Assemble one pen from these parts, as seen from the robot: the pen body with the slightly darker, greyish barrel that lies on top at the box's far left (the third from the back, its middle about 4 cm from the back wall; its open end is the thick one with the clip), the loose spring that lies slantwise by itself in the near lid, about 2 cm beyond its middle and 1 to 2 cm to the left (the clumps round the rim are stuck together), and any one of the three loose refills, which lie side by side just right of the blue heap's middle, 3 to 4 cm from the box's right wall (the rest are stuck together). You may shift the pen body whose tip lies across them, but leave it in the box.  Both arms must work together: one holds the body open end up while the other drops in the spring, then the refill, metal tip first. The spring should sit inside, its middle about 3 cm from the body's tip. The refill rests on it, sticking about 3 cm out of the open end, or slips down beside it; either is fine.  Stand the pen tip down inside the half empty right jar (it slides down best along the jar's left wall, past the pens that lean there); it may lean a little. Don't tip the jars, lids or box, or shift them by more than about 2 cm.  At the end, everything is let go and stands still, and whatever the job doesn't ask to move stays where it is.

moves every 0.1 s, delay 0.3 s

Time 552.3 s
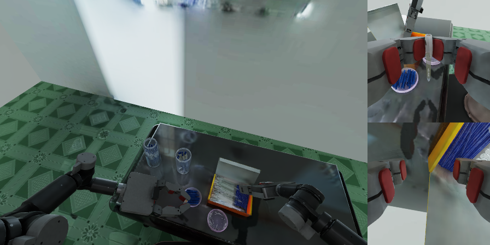C548 R590723339495591541401500488096e615624240 L507690310593537495494500400013e408612270 E500548

Le502506491
Le503506491
R500501500 Le503506491
Le504506491
Le503506491
Le503506491
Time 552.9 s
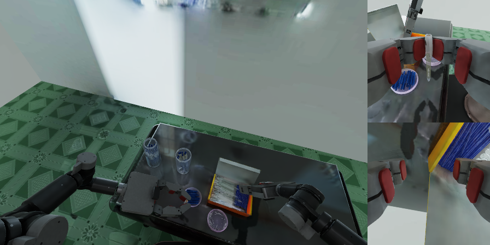C548 R590723339495591541401500488096e615624240 L507690310593537495494500400013e408612271 E500548

Le503506491
Le504506491
Le504506491
Le504506491
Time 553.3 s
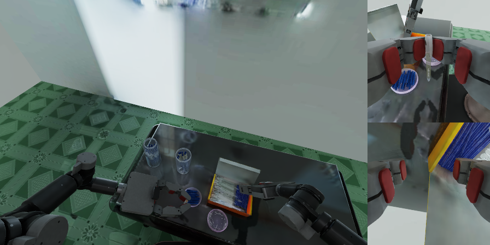C548 R590723339495591541401500488096e615624240 L508690309593537495494501400013e408612270 E500548

Le503506491
Le503506491
Le503506491
Le504506491
